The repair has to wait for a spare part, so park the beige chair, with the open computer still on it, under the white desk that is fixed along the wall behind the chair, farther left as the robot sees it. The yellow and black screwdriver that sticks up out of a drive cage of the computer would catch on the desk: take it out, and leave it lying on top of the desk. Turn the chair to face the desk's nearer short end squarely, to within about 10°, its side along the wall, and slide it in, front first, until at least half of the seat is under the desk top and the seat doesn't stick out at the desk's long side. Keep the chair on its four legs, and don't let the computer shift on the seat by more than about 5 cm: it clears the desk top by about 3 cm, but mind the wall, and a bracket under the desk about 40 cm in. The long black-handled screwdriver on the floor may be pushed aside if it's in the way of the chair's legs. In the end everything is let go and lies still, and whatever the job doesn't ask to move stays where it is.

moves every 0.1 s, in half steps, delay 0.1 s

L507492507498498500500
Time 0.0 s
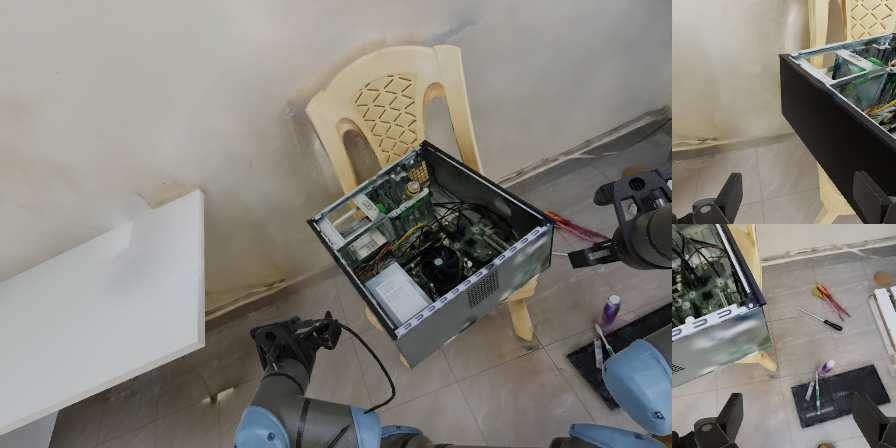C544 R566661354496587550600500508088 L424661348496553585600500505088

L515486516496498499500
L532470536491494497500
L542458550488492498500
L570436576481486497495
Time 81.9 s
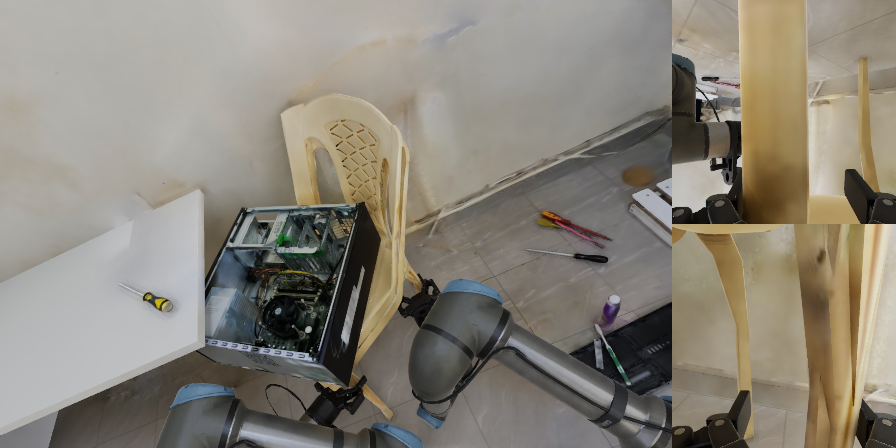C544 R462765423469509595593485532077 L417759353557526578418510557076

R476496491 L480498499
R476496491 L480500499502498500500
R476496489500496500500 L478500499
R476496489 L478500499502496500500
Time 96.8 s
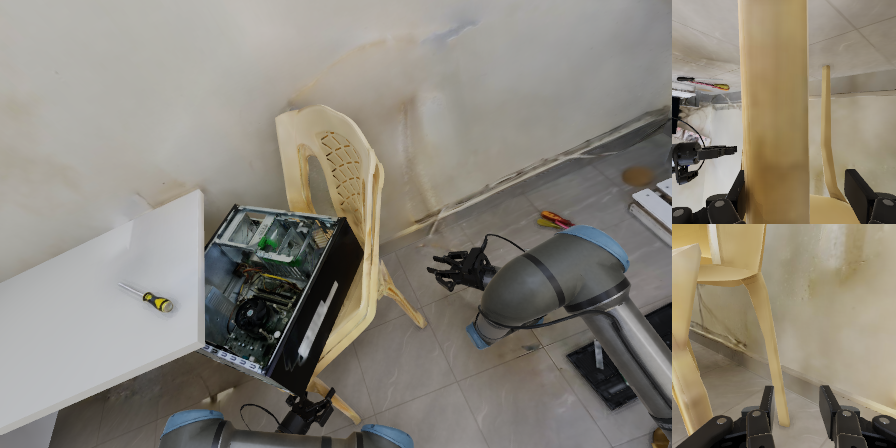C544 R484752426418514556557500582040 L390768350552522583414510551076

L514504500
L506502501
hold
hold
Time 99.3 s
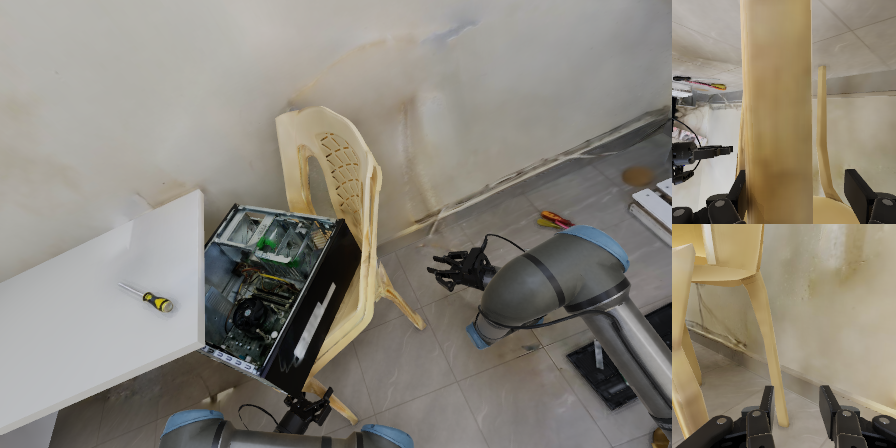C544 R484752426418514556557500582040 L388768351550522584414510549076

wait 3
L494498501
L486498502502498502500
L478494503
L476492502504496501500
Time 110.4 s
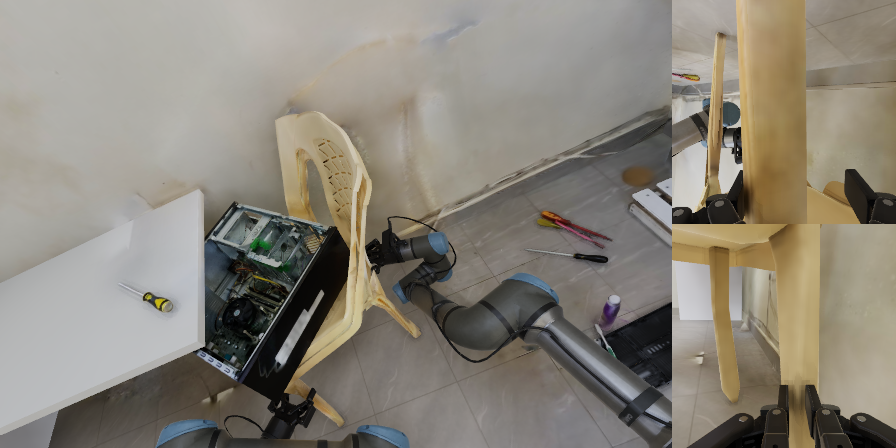C544 R418762452401511512511491599017 L373766350541519589409509540077

R500500500500500500500 L500500500
R513502504 L524504500
R509502505 L514502502
R507502503 L508500501
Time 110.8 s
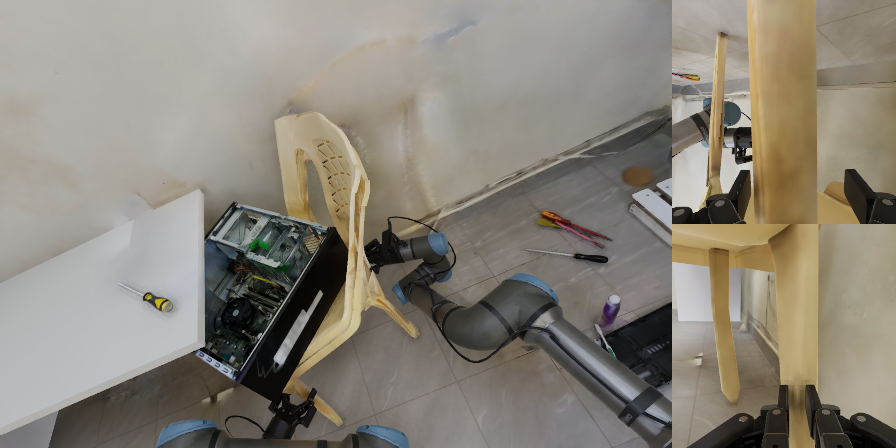C544 R418761452401510513512491599017 L374766350541519589409509539076

hold
hold
hold
R499498504 L499498504
R497496507 L499496506
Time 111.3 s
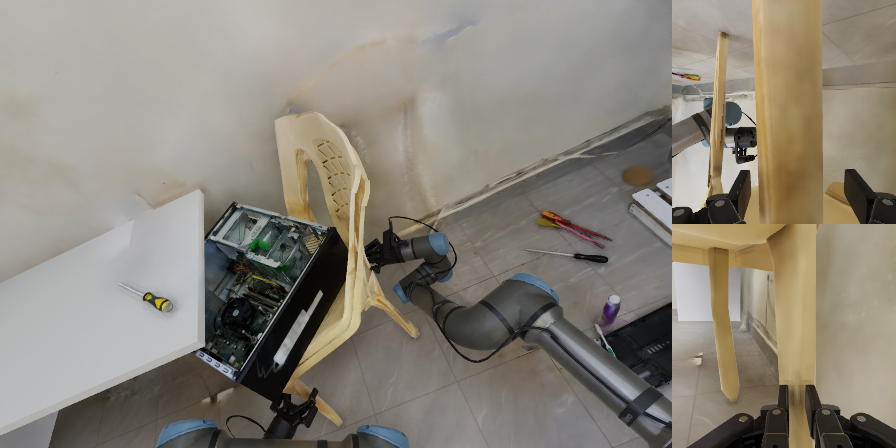C544 R418762452401510513512491599017 L375766350541519589409509539076

R495496505 L495496507
R494500503500502500500 L490496503
R494500499 L488496502500498502500
R492500499 L488496500
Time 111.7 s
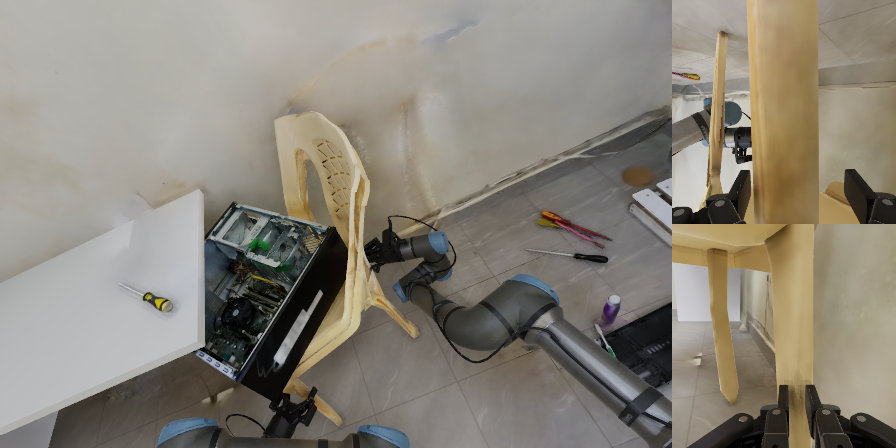C544 R418761453401510513512491599017 L374766351541519589409509540076

R490498498 L488496500
R500500500 L500500500
R500500500 L500500500
R513504504
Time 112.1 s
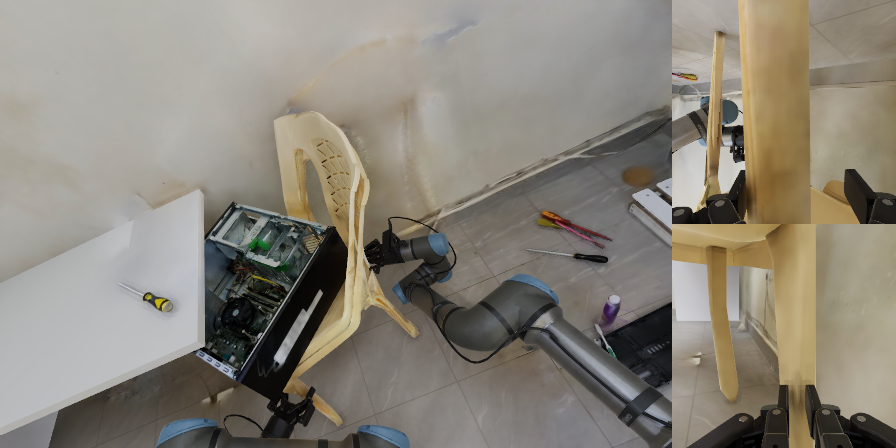C544 R418763453401511513512492599017 L373765351540519590408509539076

R507496505 L496500501
R507504503
R500502500
hold
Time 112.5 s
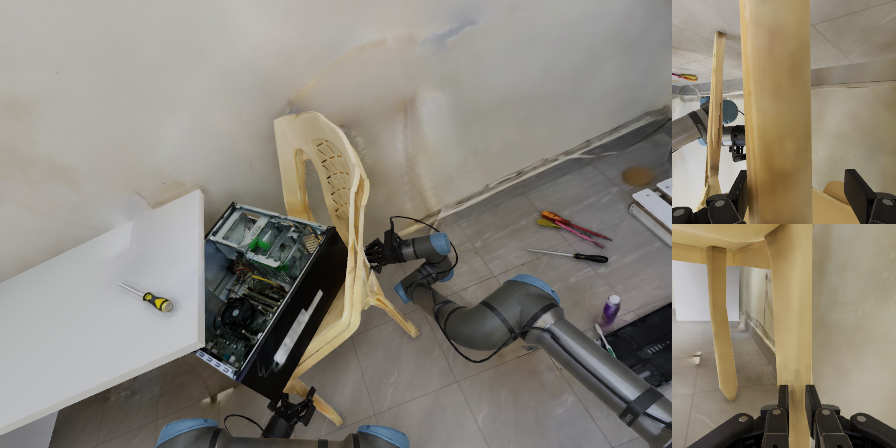C544 R419763453401510513512491599017 L373765351540519590408509539076

hold
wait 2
R496496499 L496498499
R491494497 L492498499
R490494498 L490496500
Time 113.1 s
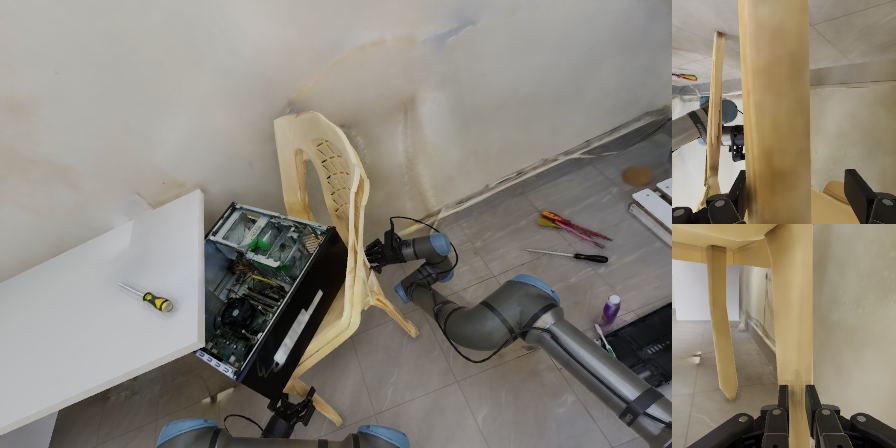C544 R419763453401511513512491599017 L373765351540519590408509539076

R492492499 L490498500500498500500
R494492499 L488496500
R494494499498502500500 L486496500
R491494497 L482496499500496500500
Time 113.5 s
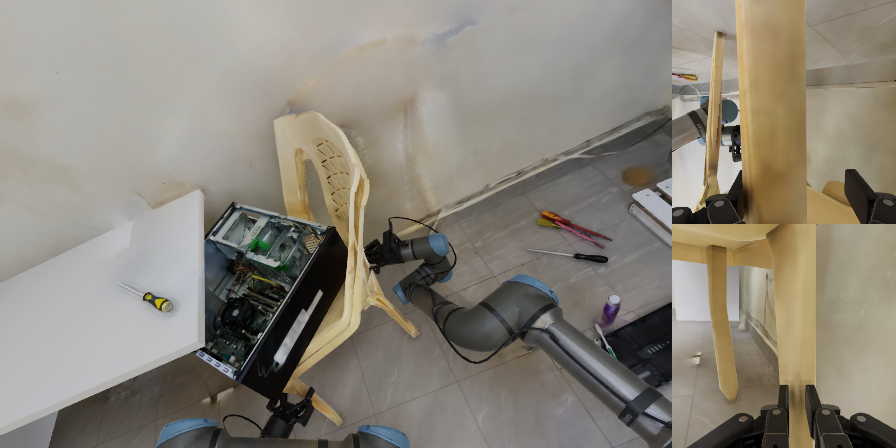C544 R418763453401510513512491599017 L372765351540519590408509539077

R492492499 L482494499
R491492497 L480494499500494500500
R500500500 L500500500500500500500
R500500500 L500500500
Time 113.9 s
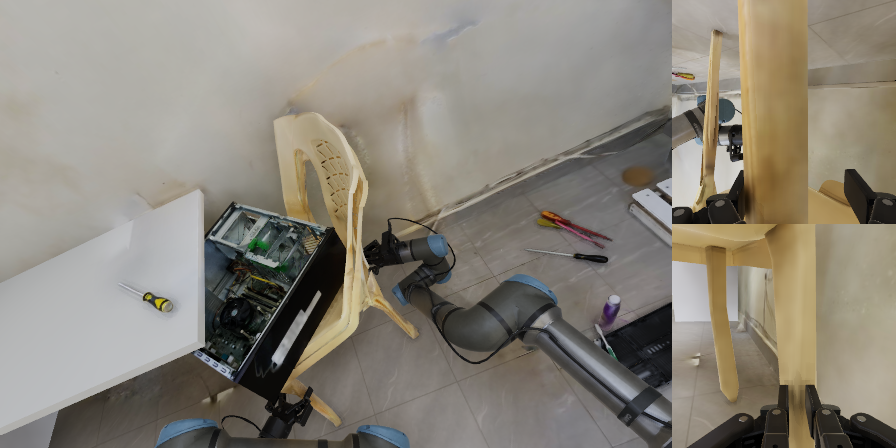C544 R417763452402511514513492599017 L371765351539519590408510538076

L516502500
L510502500
L510502500
hold
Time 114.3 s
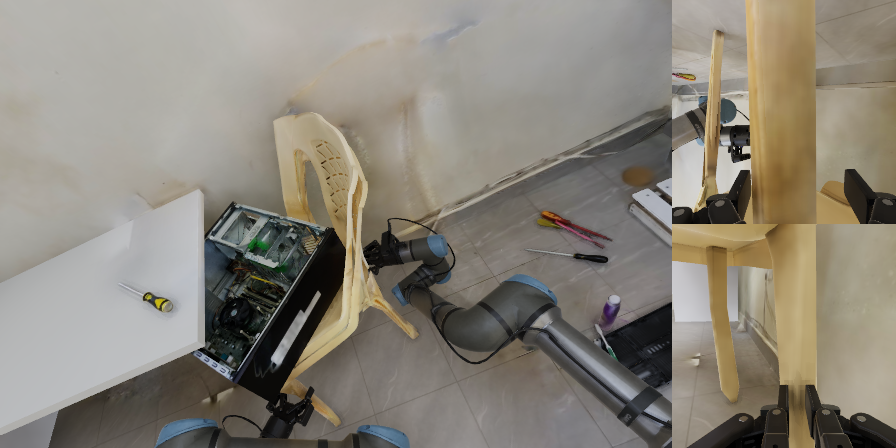C544 R417763452402510514513492599017 L372765351539519590408509538076

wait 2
L502506498498490502500
L503514495495482505500
L497514494489472506500
L491508497487470506500
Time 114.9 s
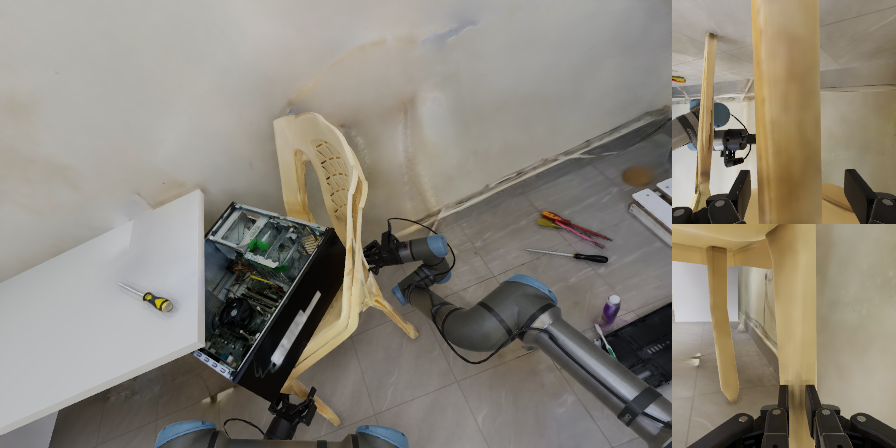C544 R417763452402510514513492599017 L373767351532522592405508531076

L488504498487468506500
L490504498488472504500
L489506496492472503500
L491504495494474503500
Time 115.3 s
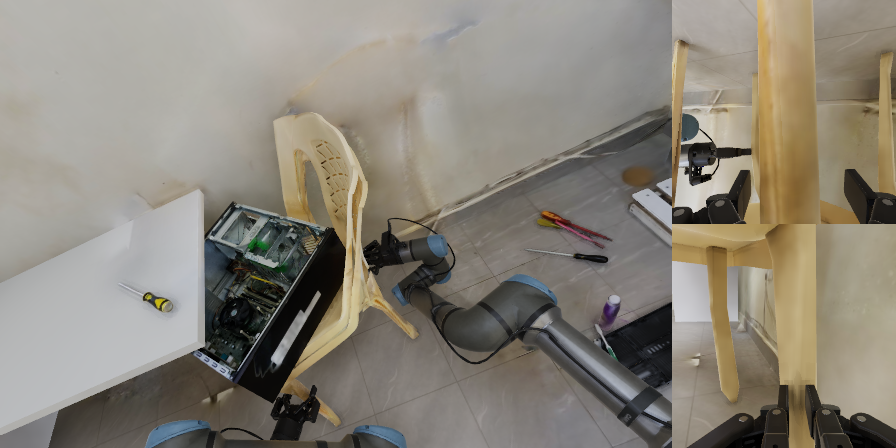C544 R417763452402510514513492599017 L371769350514530594401507512076

L491504495496472503500
L491502497498474502500
L490502498502472502500
L491502495504470501500
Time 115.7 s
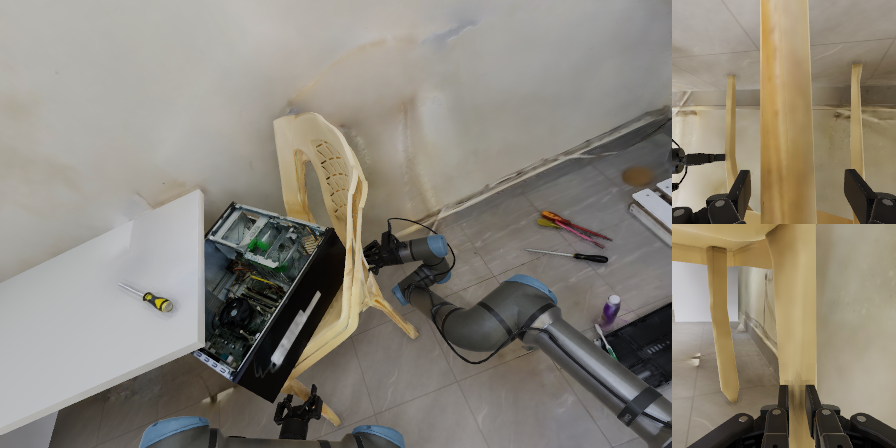C544 R417763452402510514513492599017 L370770350497532595400505495076

L491500493507466503500
L491498493509464505500
L489498494509464505500
L491498493509466505500
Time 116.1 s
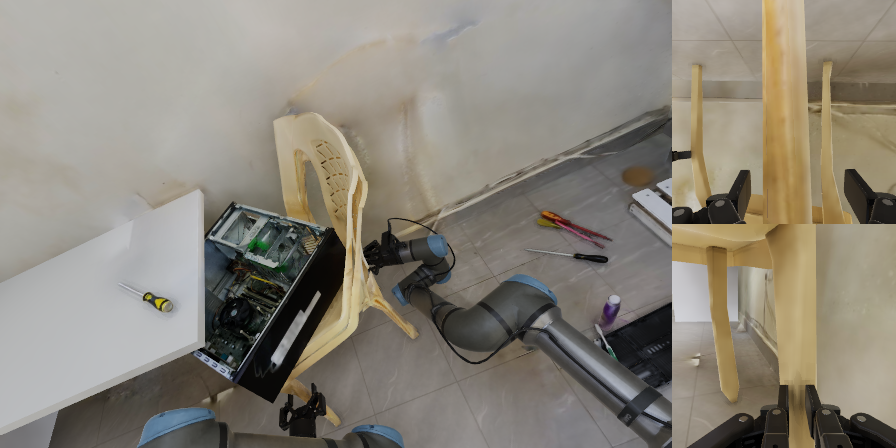C544 R417763452402510514513492599017 L368770349476528593403504474076

L495502495505476503500
L497504494505484503500
L493502497500492502500
L492498499
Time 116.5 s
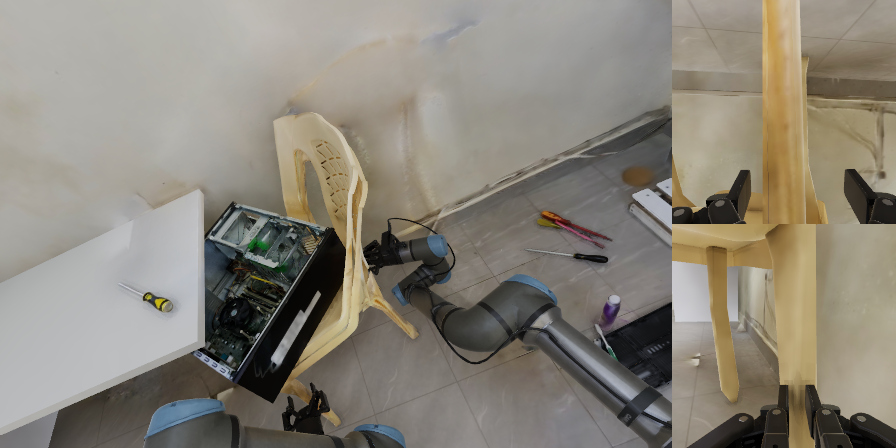C544 R417763452402510514513492599017 L367770348462524590408503461076

R500498500 L488496500
R498496500 L488496500
R496496501 L488496500
R494494499 L488496500
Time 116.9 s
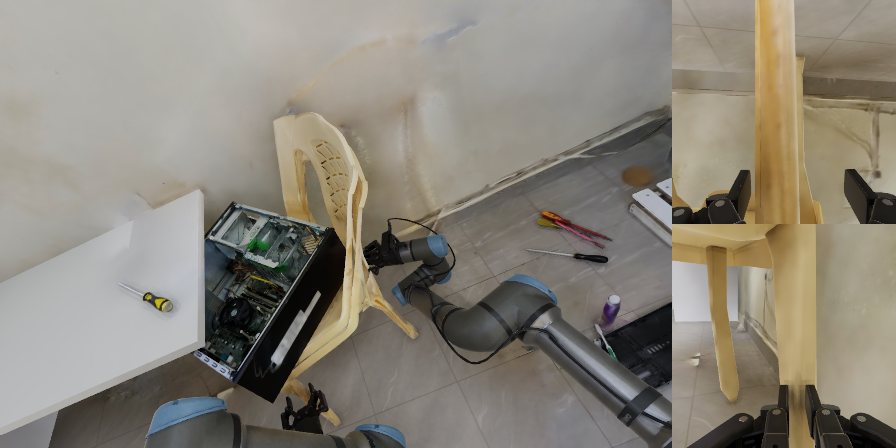C544 R417763452402511514513492599017 L366770348461524589409503460076

R491494497 L488498500
R491494497 L490496500
R489492496 L490496500
R489492496 L490496500
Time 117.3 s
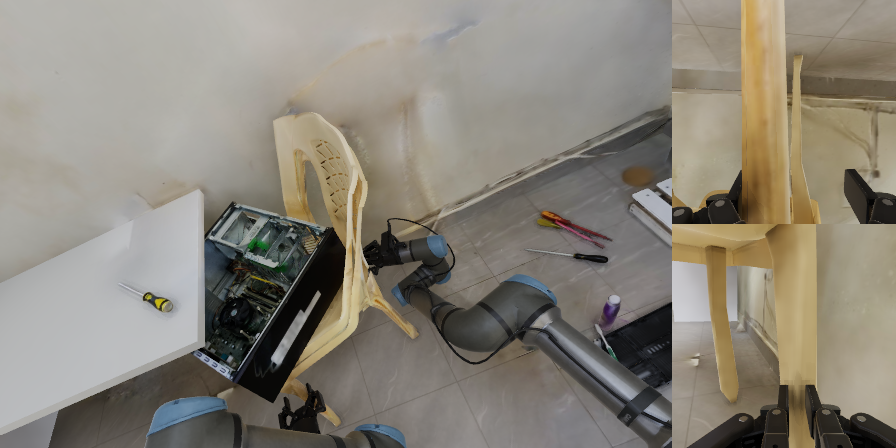C544 R416763452402511514514492599017 L364770347461524589409503460076

R487492496 L488496498
R487490496 L486496498
R487490496 L481496497
R485490494 L477494497
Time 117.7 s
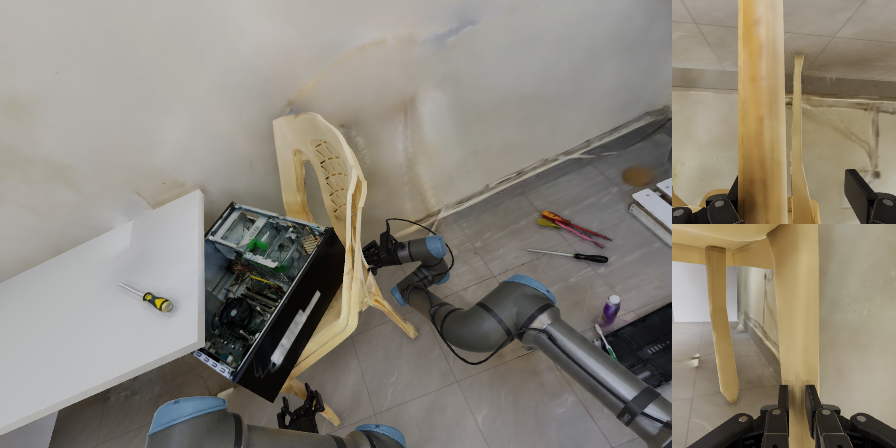C544 R415762452402511514514492599017 L363769348462524589408503460077

R485490492 L475494498
R485490492 L473494496
R485488492500502500500 L473494496
R483488493 L473494496
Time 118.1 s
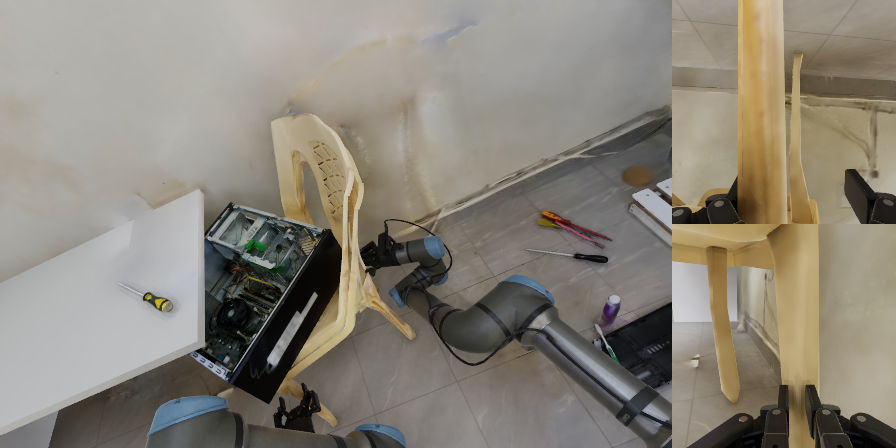C544 R414762451402511515514492599017 L360769348462524589408503460077

R483488493 L471492496
R483488493 L471494496
R483488493 L471492496
R483486493 L471494496
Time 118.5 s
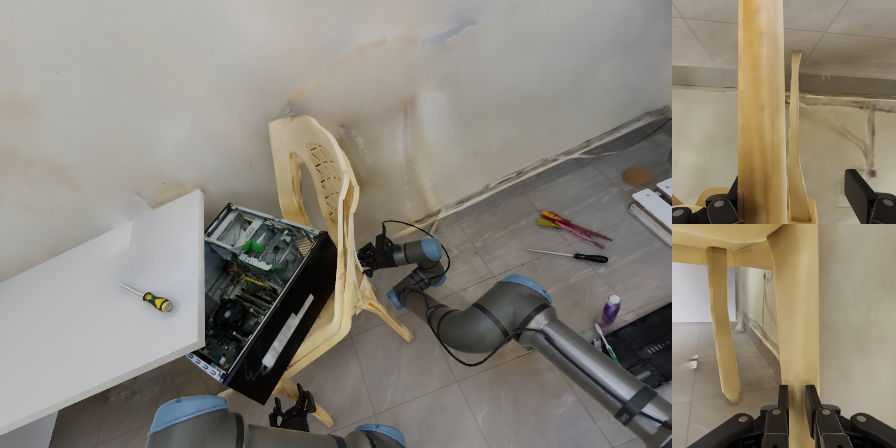C544 R412762451402511516515493599017 L357768347462524589408503460077

R483486493 L473492496
R483486493 L471494496
R483488493 L473494496
R500500500 L500500500500500500500
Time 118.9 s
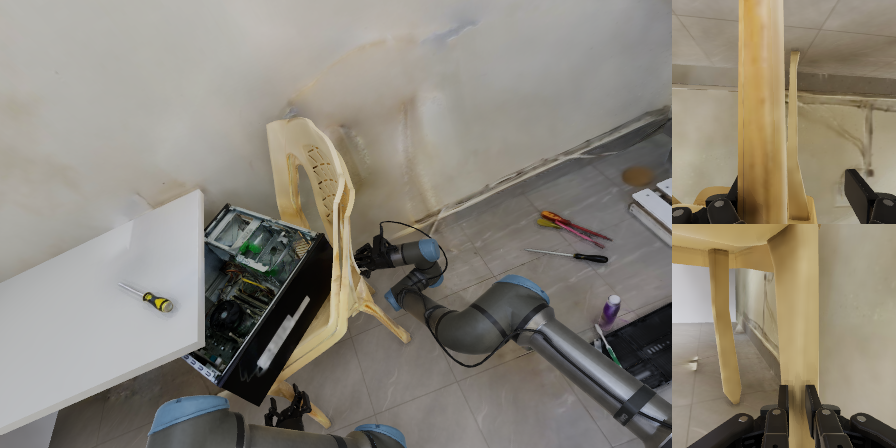C544 R410761450402511516515493599017 L354767347462524589408503460076

R500500500 L500500500
L520504501
L512502498
L506500499
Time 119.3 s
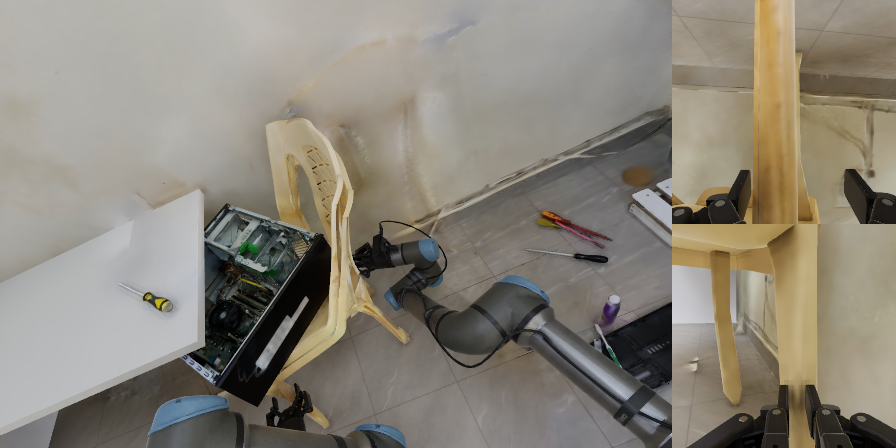C544 R409760450402510515514492599017 L355768348462524589408503460076

hold
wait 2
R496500499 L493496497
R494498499 L487494496
R491498497 L485494496
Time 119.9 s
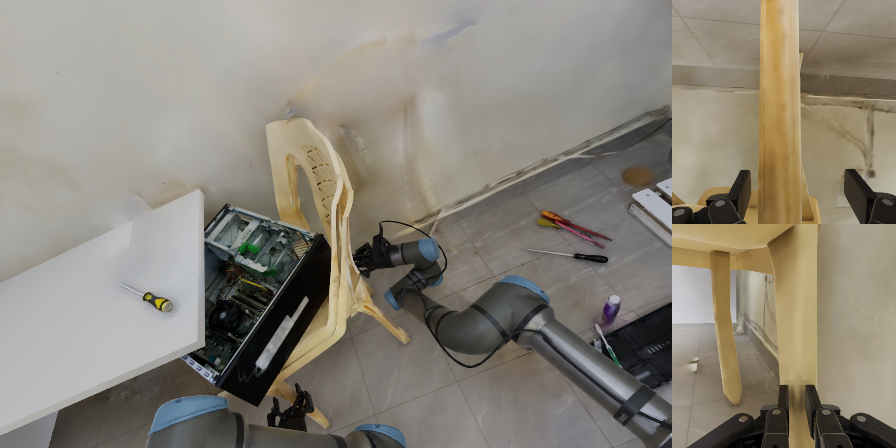C544 R409760450402510515514492599017 L356768347462524589408504460076

R490498498 L488496500
R487496496 L490496500
R487496496 L488496500
R487496496500502500500 L490496500
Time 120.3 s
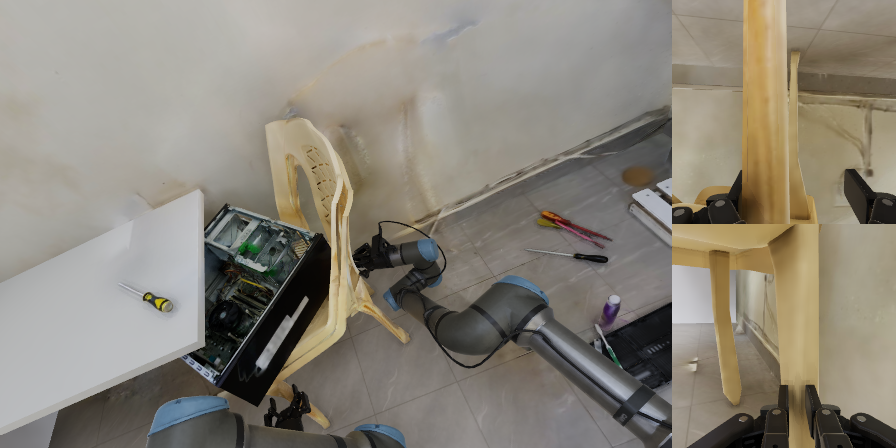C544 R409760450402511516515492599017 L354767347462524589408503460076

R485494494 L488496500
R485494492 L484496498
R482492491 L481494497
R482492491 L479494497
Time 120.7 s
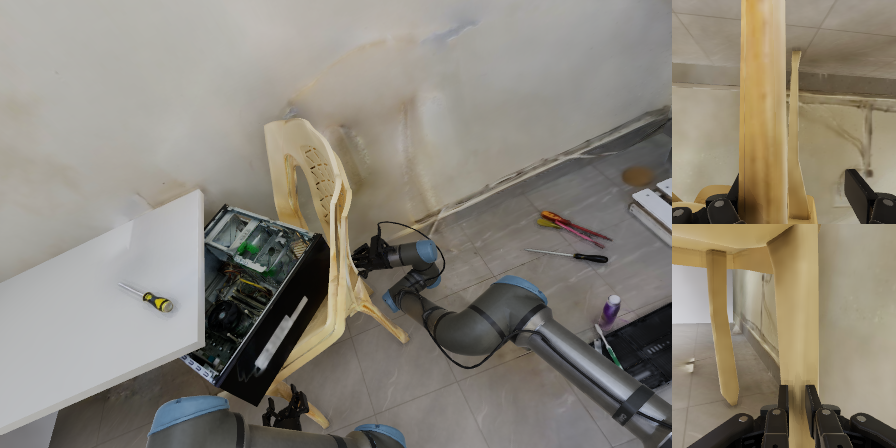C544 R408760450402511517516492598017 L352766347463524590408504461077

R480492491 L479494497
R480490491 L475494498
R480490491 L475494498
R480492491 L475494498
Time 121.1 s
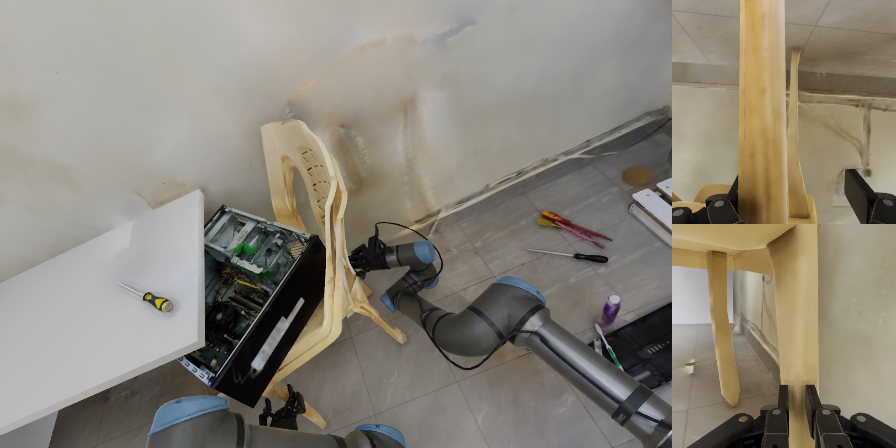C544 R406760449402511517516492598017 L350766347463524590408504461077

R480492491 L477494497
R482492491 L477494497
R482494491 L475494496499500504500
R482492491 L475494496
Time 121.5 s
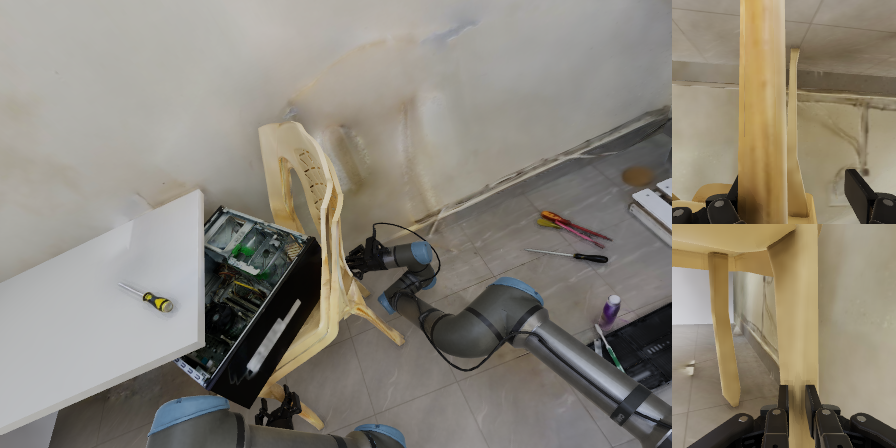C544 R404759449402511517516492598017 L347765347463524590408504461077

R480492491 L475494496
R480492491500500498500 L475494498
R480492491 L475494498
R482492491 L475496498
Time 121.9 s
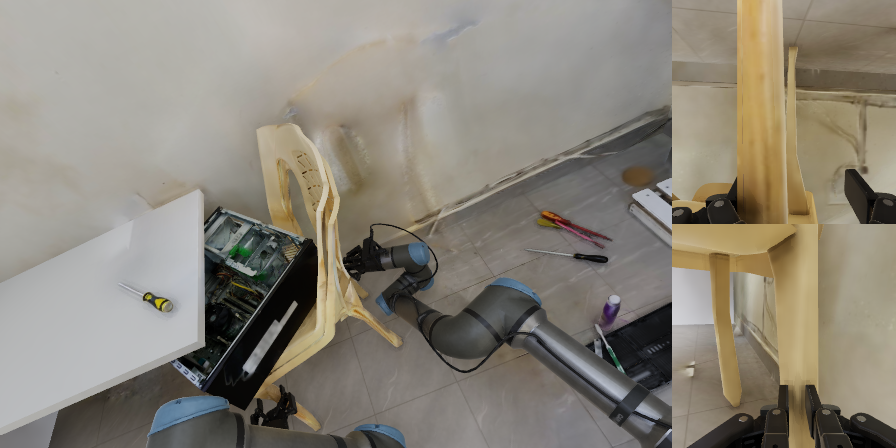C544 R402759448402511517516492598017 L344764347463524590408503461077

R482492491 L477496497
R483490493 L477496497
R481490493 L477496497
R480490491 L475494496
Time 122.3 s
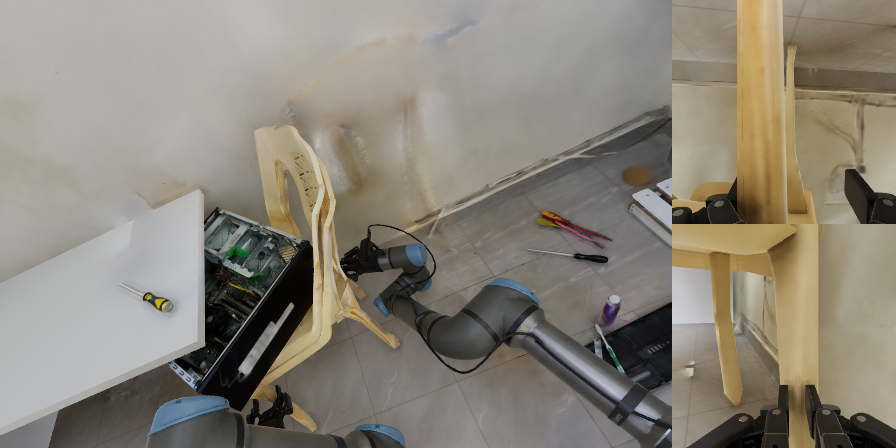C544 R399758447402512517516492598017 L341763347463524590408503461077

R482492491 L477496495
R484496490498500500500 L477496497
R483494493 L475496498
R482492491 L475496498
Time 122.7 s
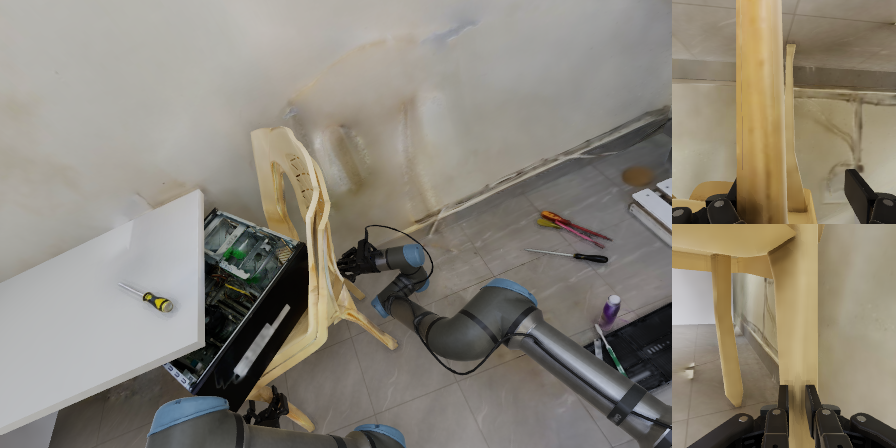C544 R397758446402512518517493598017 L338762347463524590408502461077

R500500500 L500500500
R500500500 L500500500
L522504501
L514500500
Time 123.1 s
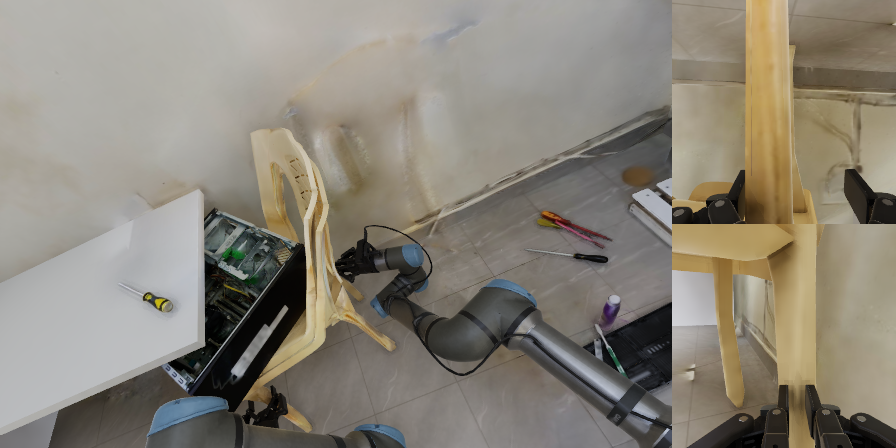C544 R397757446402511517516493598017 L338763347462524589408502461076

R509502503 L506502501
R509502503
R507502503
hold
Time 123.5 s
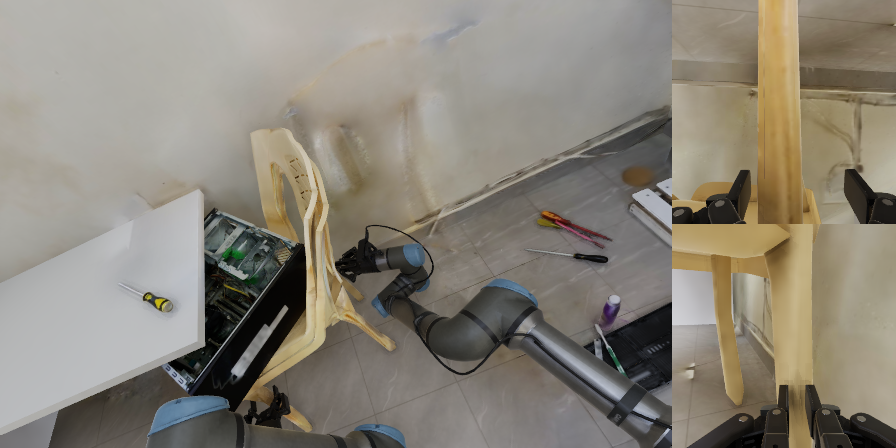C544 R398758447402512517517493598017 L339763347462524589408502461076

R498496498
hold
hold
hold
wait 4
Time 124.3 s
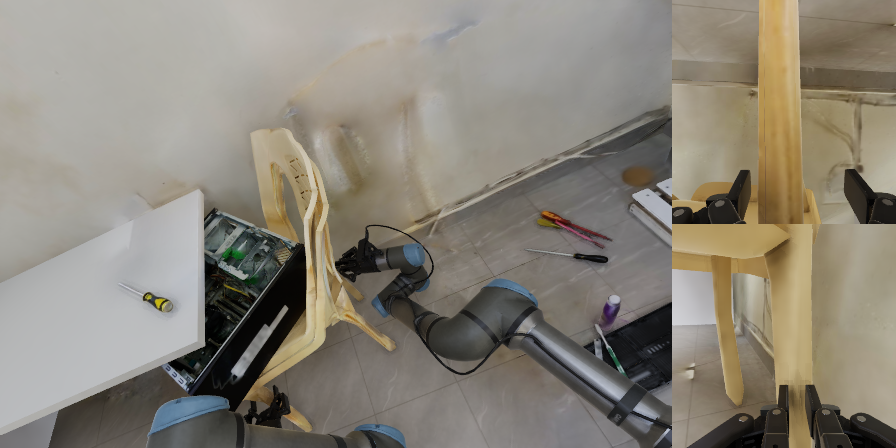C544 R398758447402512517517493598017 L339763347462524589408502461076

R496496499 L491496497
R496496499 L485494496
R494496499 L483494496
R496496499500502500500 L488496498
R494498499 L490498500
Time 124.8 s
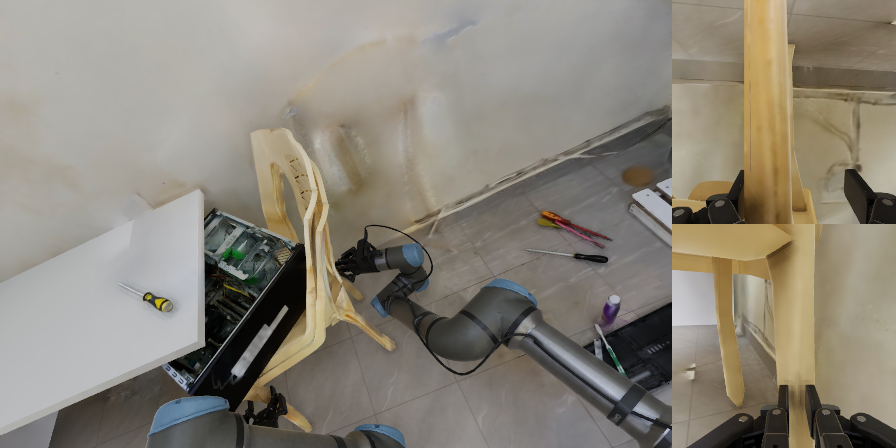C544 R397757446402512517516493598017 L337762346462524589408502461076

R494498499 L490498500
R494496499 L490498500
R493500497 L486498498
R491500497 L482498499
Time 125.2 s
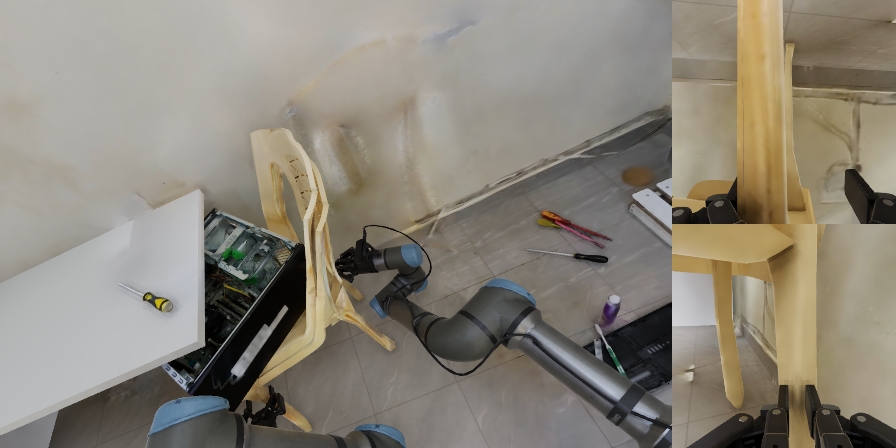C544 R396756446402511518517493598017 L336762347463524590408502461077

R491500497 L479496497
R491498497500502500500 L477496497
R491498497 L477496497
R489498496 L475496498
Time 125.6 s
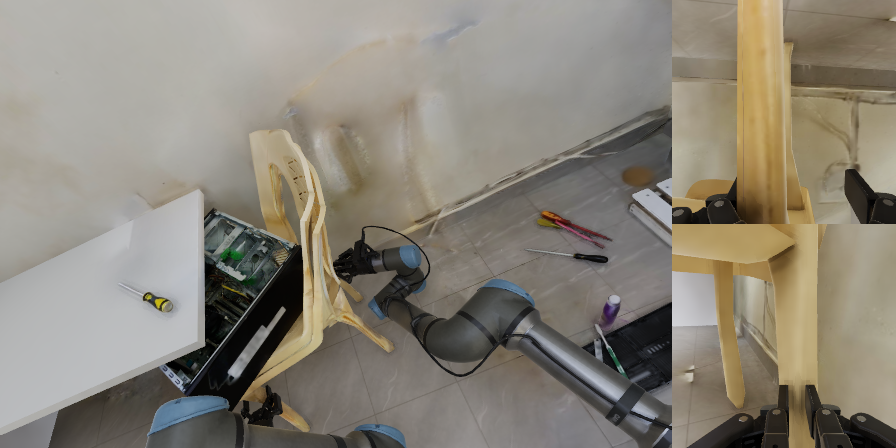C544 R395756445402512518517493598017 L334761347463524590408502461077

R500500500 L500500500
L500500500
L524506498
L514502500
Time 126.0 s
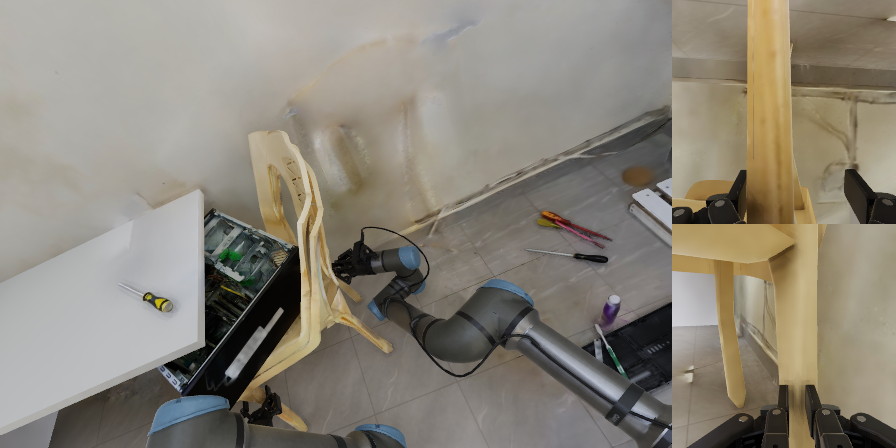C544 R394756445402512518518493598017 L333761347462524589408502461076

L508500499
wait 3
R498498500 L494496499
R496496499 L490494498
R493496497 L486492498
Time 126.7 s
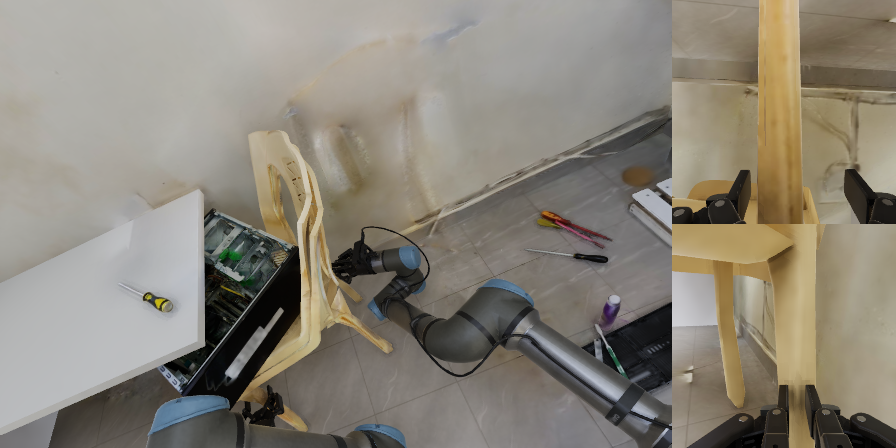C544 R394756445402512519518493598017 L335761347462524589408502461076

R491496497 L488494500
R491498497 L490496501
R491498497 L490496501
R491500495 L490496501502500500500
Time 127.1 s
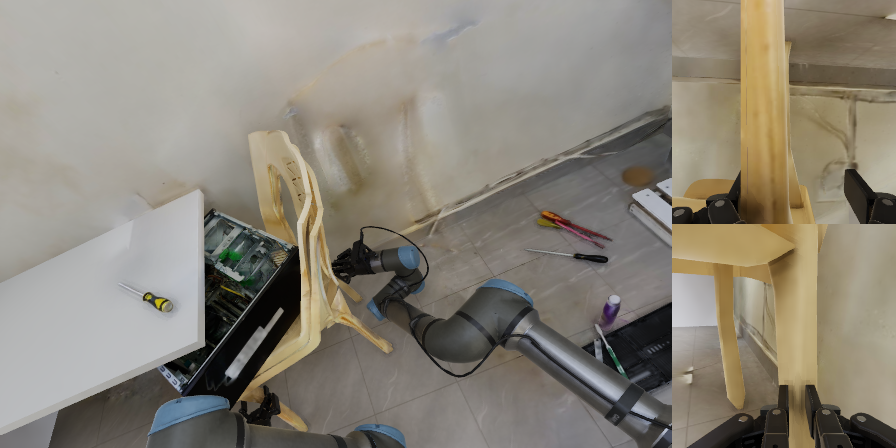C544 R394755445402512519518493598017 L332760347462524589408502461076

R489500496 L488496500
R487498494 L486496500
R487498492 L482496499500498502500
R487500492500502500500 L482496499
